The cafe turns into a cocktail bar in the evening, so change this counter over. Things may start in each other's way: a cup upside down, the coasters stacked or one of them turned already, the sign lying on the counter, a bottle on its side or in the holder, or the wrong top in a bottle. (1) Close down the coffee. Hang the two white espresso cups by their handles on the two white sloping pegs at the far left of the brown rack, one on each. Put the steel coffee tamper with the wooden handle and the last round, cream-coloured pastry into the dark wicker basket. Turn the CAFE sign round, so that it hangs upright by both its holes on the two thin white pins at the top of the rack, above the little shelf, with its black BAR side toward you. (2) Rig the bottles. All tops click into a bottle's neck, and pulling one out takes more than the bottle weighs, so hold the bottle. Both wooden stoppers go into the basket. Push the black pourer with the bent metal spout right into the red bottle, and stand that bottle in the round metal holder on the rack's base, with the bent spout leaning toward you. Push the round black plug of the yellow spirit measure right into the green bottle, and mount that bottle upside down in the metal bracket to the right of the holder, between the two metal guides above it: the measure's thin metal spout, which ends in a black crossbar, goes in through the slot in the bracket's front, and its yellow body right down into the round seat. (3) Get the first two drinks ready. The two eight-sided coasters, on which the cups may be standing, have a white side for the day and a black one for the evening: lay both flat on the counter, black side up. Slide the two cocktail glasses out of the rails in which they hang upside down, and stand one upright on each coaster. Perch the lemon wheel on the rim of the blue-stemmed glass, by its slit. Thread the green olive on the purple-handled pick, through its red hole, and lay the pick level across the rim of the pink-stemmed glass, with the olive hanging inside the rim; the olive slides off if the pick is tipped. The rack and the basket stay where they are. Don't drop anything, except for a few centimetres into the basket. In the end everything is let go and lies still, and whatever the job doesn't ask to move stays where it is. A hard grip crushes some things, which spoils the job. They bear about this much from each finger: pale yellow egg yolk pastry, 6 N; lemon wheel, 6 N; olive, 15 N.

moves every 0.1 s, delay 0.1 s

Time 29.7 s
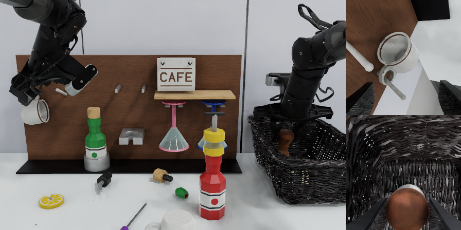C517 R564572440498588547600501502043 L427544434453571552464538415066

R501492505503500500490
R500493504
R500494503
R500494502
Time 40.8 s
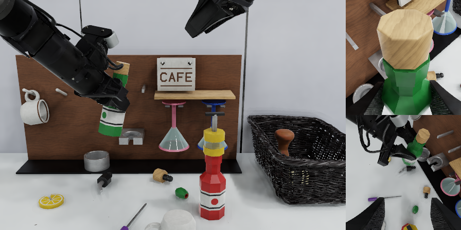C517 R509509392437569535545495589049 L475545418547564561573510433045

R494508505 L539492472499528495490
R497507505 L539491472500528495490
R498506505 L538489472501528495490
R499505505 L537483474504527495490
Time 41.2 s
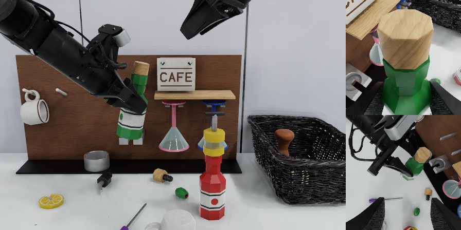C517 R507510392436569535544495590049 L485544410565563543551506414045

R499505504 L538479474506528495490
R500503502 L537475475508528495490
L536473475509527494490
L528477479508521495490
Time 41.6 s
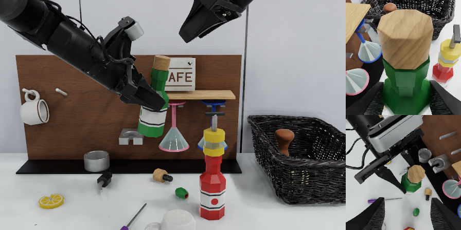C517 R507511393437569535544495589049 L496540403577559525524510403045

L522481483506516495490
L514486490503509496490
L509489494502505496490
L507491496501503496490
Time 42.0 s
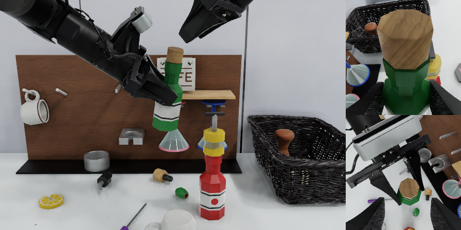C517 R507511393437569535544495589049 L501536399581556516508516402045

L506491497500502497490
L506492497500501497490
L506491497500501497490
L505493497500501497490
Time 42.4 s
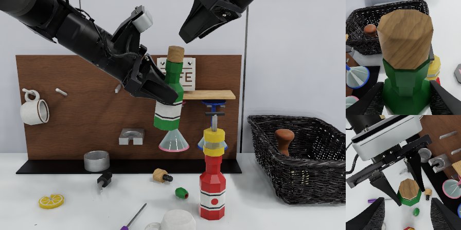C517 R507511393437569535544495589049 L502536399582555515507516402045

L503494498
L501496499
L501497500
hold
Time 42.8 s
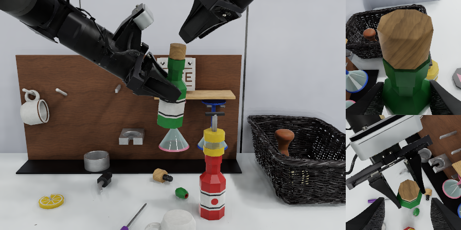C517 R507511393437569535544495589049 L503535398583554514507515401045

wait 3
R496504503500503500500
R491509506500507500500
R488513508500509500500
R486515510499509500500
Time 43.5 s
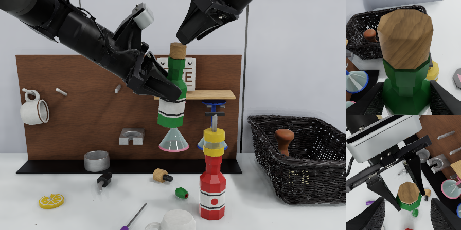C517 R505512394438569538547494588049 L503534398583553514507515401045

R488515510499506500500
R489513509499503500500
R493507506
R496502503
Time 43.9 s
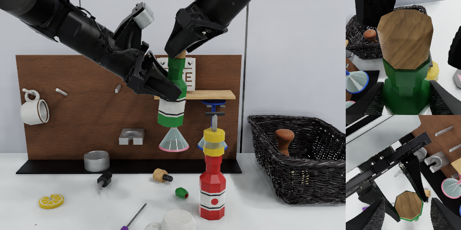C517 R501518396441570540552495585049 L503534398583553514507515401045

R498498502
R499496502
R499496502
R499496502
R499496502
R499497501
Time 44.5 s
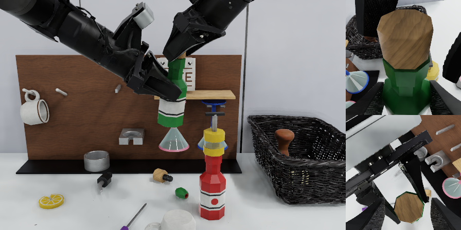C517 R501518397441570540553495585049 L503534398583553514507515401044

hold
hold
hold
hold
R500500501500500500465
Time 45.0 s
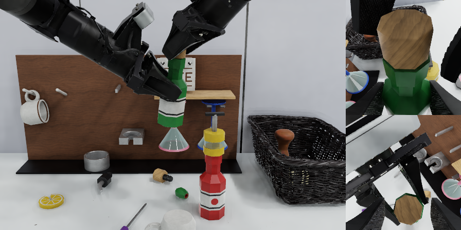C517 R501518397441570541553495585049 L503534398583553514507515401044

R500500501500500500465
R500500500500500500479
R500500500500500500489
R501500500500500500489
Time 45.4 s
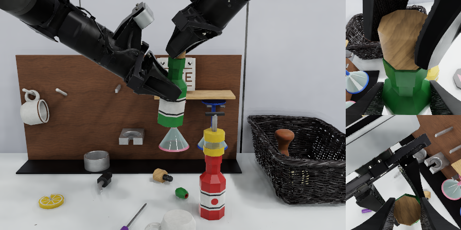C517 R501518397441570541553495585027 L503534398583553514507515401044

R501500500500500500489
R501495499
R501490498
R502486497
R502483496
R503477495 L499504500
R503471494 L498506500
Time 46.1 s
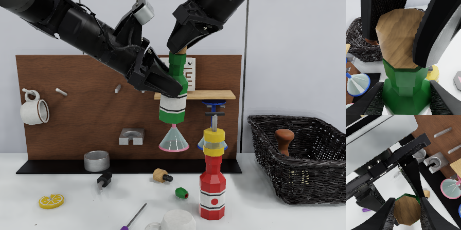C517 R501516397442571540553495585027 L503532398584552515507516402044

R503469494 L497507501
R502466494502500502490 L497509502
R502476495 L498508501
R502488495 L499503500
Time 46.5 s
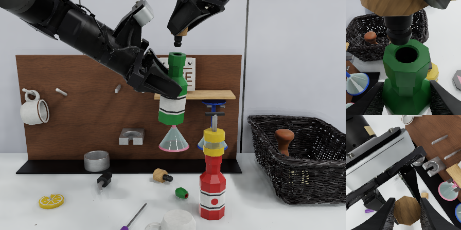C517 R501508397441570541553495585027 L503533398584553514507515401044

R502496495
R502497496 L500497501
R502498496 L500497501
R502498496 L500497501
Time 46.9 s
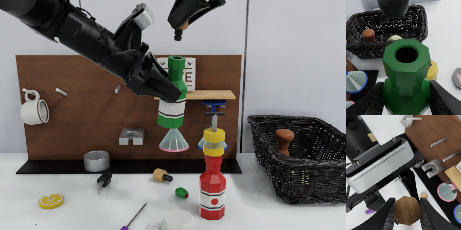C517 R501506396441570541553495585027 L503534398583554514507515401044

R502498497 L500498501
R501498497 L500497500
R501498498 L500498500
L500498500
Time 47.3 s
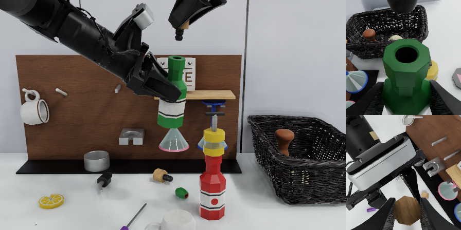C517 R502506396441570541553495585027 L503534398583554514507515401044

L500498500
L500498500
hold
hold
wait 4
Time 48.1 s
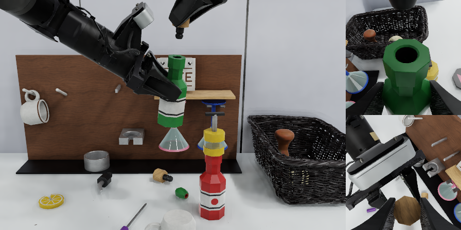C517 R502506395441570541553495585027 L503534398583553514507515401044

R506507507497505499490 L498504504498493502490
R511513513495510499490 L495508509497486504490
R522526524491518498490 L489516514494476507490
R531537533488525497490 L485524516492469508490
R540545539486530496490 L478531515491462508490
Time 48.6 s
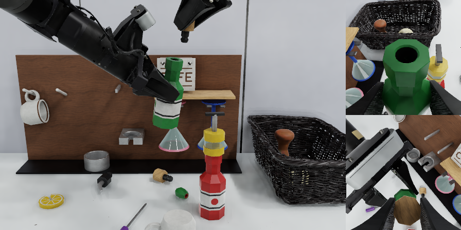C517 R505508399447573544562499578027 L501536401578558526523513404044

R544548539486533496490 L472535515491459508490
R547547537488534497490 L467536512494457505490
R549546534489534497490 L463535510497456503490
R551544533491535497490 L462532506502458500490
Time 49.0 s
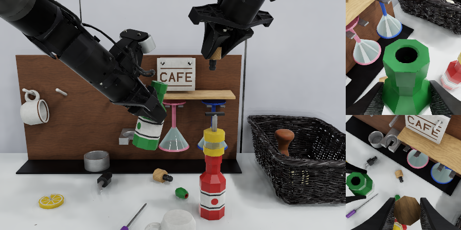C517 R519522410467581548586505551027 L492548404554567550563507423044

R552542532492535497490 L462528504506460497490
R554541530494536498490 L463524500510464495490
R556540527495536498490 L465521498513467492490
R558537525497536497490 L470516496515474491490
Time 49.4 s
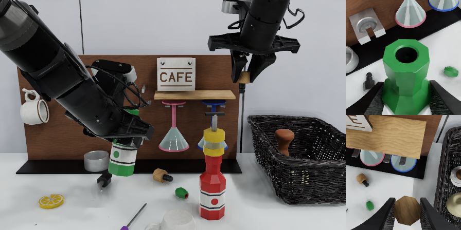C517 R536535420490586550599504513027 L478560403527565571591508459044

R560537523499536497490 L475514494515480491490
R561536520501536497490 L480517492514486492490
R563535518502536497490 L483520489513489492490
R563533517504535497490 L492522493510495495490
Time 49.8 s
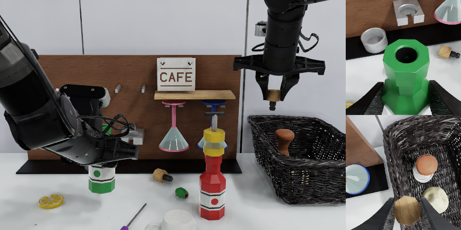C517 R554545427513586549596501472027 L468566399512553584599503484044

R563531516506535496490 L499523497507499497490
R556533512506530496490 L505519501504502499490
R549535510506526496490 L506516501503502499490
R532544507504516497490 L506509501503503500490
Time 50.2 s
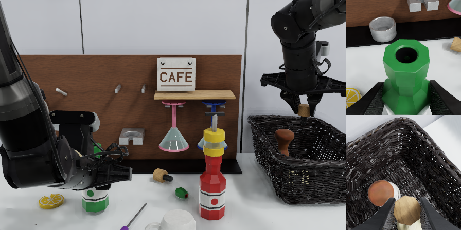C517 R573554431535582545579500439027 L465574398508549587599501490044

R517552505503508498490 L506503501503503500490
R507552504 L506501500502503500490
R503549503 L506501500502503500490
R503538503 L506501500502503500490
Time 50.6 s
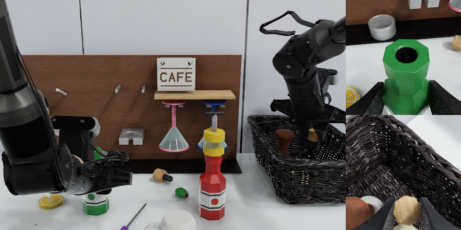C517 R579569432541580543572500431027 L466575398509548587599501490044

R503529502 L506501500502503500490
R503518501 L505501500
R504511501 L503501499
R504508501 L502501499
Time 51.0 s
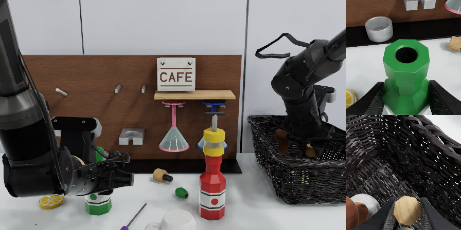C517 R579576432541580544572501430027 L467575398510547588599501488044

R504507500
R504507500
R504507500
R503506500
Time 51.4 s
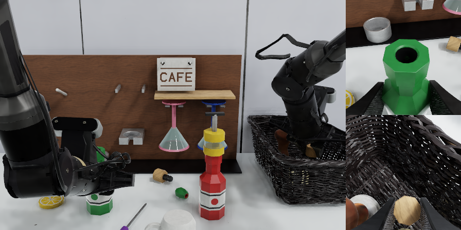C517 R579577432541579544572501431027 L467575398511546588599501487044

R502504500
hold
hold
hold
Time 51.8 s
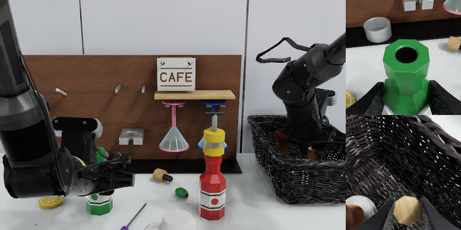C517 R579578432542580544572500431027 L467575398511546588599501487044

hold
R500500500499500500519 L500501500500500500514
R500500500499500500519 L500501500500500500514
R500499500500500500512 L499501500500500500509
hold
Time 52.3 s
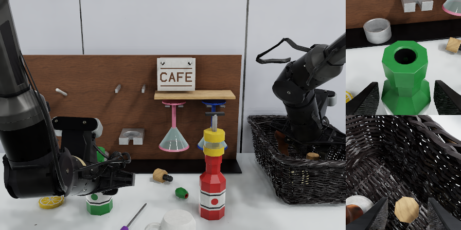C517 R580579432542580544572500431043 L467575399511546588599501487057

L499502499
hold
R495490495 L497496490
R490482490 L496491481
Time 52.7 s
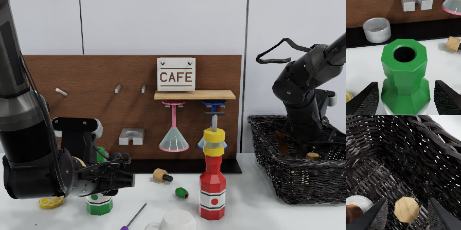C517 R580579432542580544572500431044 L467575398511546588599501487057

R485474485 L496485472499499500500
R482469481 L496480469
R481467477497497502513 L499481474497497495509
R481466474494494503513 L503483479493495490509
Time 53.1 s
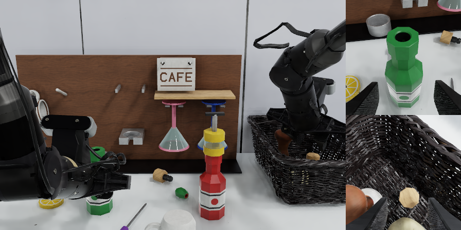C517 R576570429541579545572502431047 L467571389512547587599500487059

R481469473491488503506 L509488487489493484505
R481472473490484503500 L513493491485492481500
R474473470489475502500 L518496496483491477500
R468473467488469501500 L523496499482490475500
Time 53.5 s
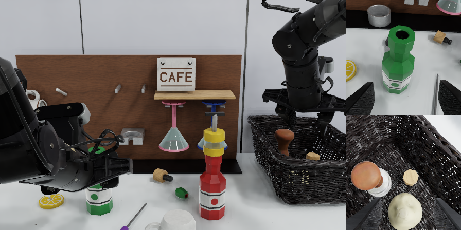C517 R570559422532584544581500441056 L469568385513555583599484495066

R460472465489462500500 L527496501481489473500
R456472465490458500500 L529496502480489471500
R455475465493455500500 L532495505477487468500
R454476465495454500500 L535494507475485466500
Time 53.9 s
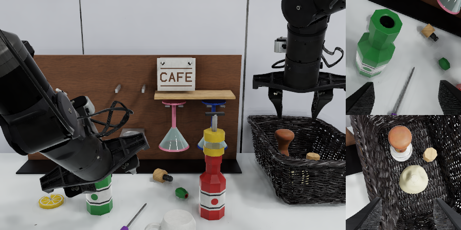C517 R558549412513589543598496479056 L477568385521566572589457513066

R454479466499455502500 L537491510473483464500
R453480468501457503500 L538491511471482463500
R455484471504461505500 L538488510469481463500
R457487474506465506500 L537484510468481464500
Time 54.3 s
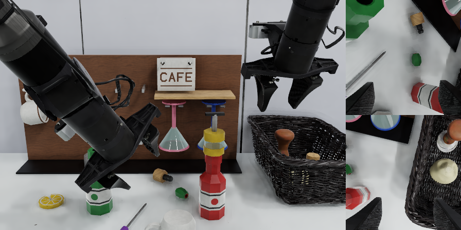C517 R545542402489591541596499528056 L489565389535573558561435545066

R460492476507469507500 L534481508468483467500
R462495478508471507500 L531481505469486470500
R465501480508475507500 L527483502471489474500
R468506482508478507500 L525485500473491476500
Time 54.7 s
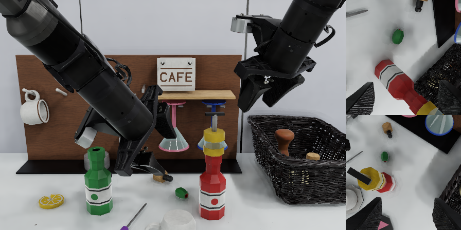C517 R533540394469587538580502560056 L499560392551575542524440576066

R471513485508482506500 L523489498475493480500
R473519487508484505500 L521492497476494482500
R478518494507490504500 L520495497477495484500
R483516501504495503500 L519498496478496485500
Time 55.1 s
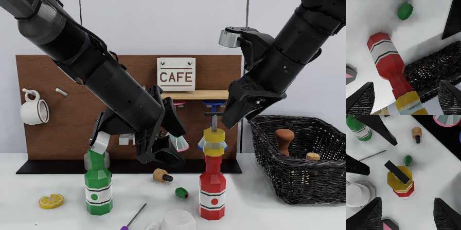C517 R525546389456582536566502575056 L505559393563572529504460591066

R489510503502498502500 L518502496479497486500
R494506502 L517505496479498487500
R496503500 L517510497479498488500
R497503499 L518515497479498488500
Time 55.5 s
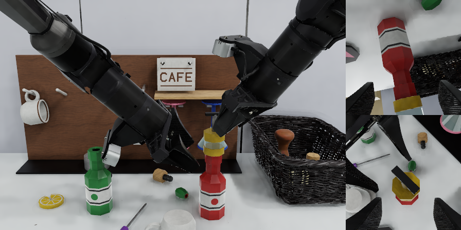C517 R522548389453580537563501578056 L510563392570569516495482598066

R497503499 L516515498486499491500
R497503499 L515512499492500493500
R497502499 L510502500497501495500
R498502499 L507495500499501496500
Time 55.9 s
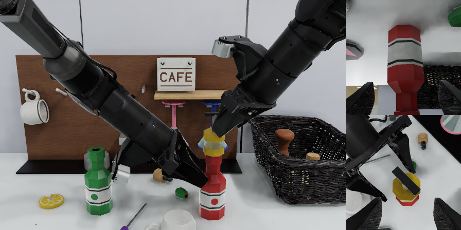C517 R522548389453580537563501577056 L513571392574567508490498599066

L506491500501502496500
L506490500501502497500
L505491499501502497500
L505491499500502497500
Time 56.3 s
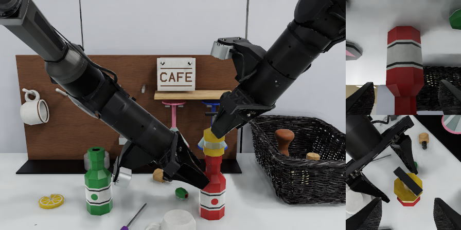C517 R522549389453580537563501577056 L513571392575566509490499599066

L505492498500502497500
L504494499
L502497499
hold
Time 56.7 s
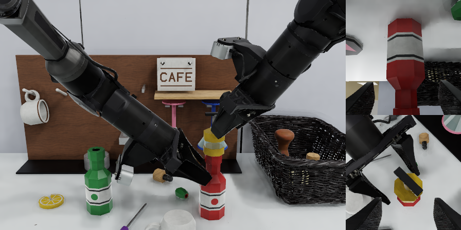C517 R522549389453580537563501577056 L515569392576564507491499600066

hold
hold
R496506503 L504508501
R492512506 L508516502
R490516509 L511523502
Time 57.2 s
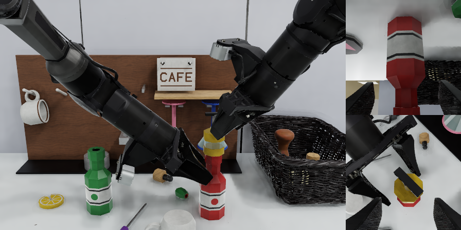C517 R521550389453580537563501578056 L515570392577564507492499600066

R489517511 L511527502
R490513511 L509525504
R490509511 L507522505
R493501509 L504515505
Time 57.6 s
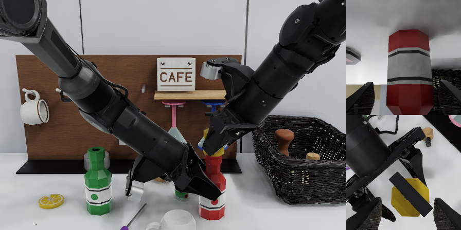C517 R518558391454581535563502578056 L519577392577563506493500600066

R495496507 L501509504
R497494505 L499505503
R498494504 L499503503
R498494504 L499504503
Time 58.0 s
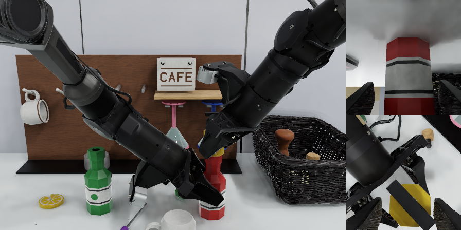C517 R517559392454581536563502578056 L520579392577563506493500600066

R498494504 L499504503
R499495503 L499503502
R499497502 L499502501
hold
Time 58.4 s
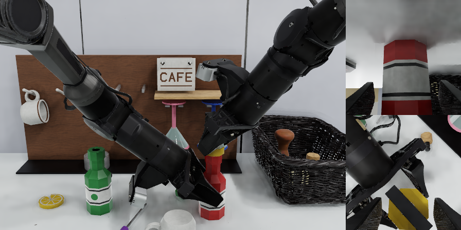C517 R517558393453580537563501578056 L520580393577564507492499600066

hold
hold
hold
hold
R500500500500501500466 L500501500500500500466
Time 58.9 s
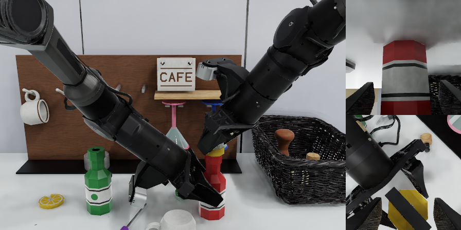C517 R517557393453580537563501578056 L520580393576564507491499600066

R500500500500501500466 L500501500500500500466
R501500500500501500480 L500501500500500500481
R501501499500500499489 L499500500500500500490
R501501499500500499489 L500500500500500500489
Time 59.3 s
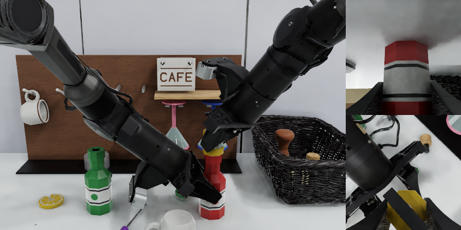C517 R516557393453580537564501577034 L520580393577564507491499600044

R501501499500500499489 L500500500500500500489
R501495499
R500488499
R501482498
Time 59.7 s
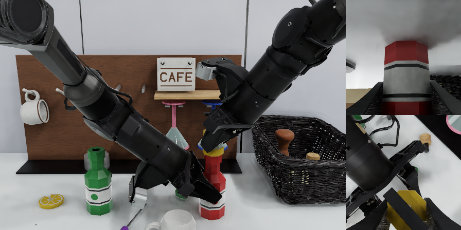C517 R517557393454580537564501577034 L520580393577564507491499600044

R500477498
R500471499 L498500501
R498465501 L498501501
R499473501 L498500501
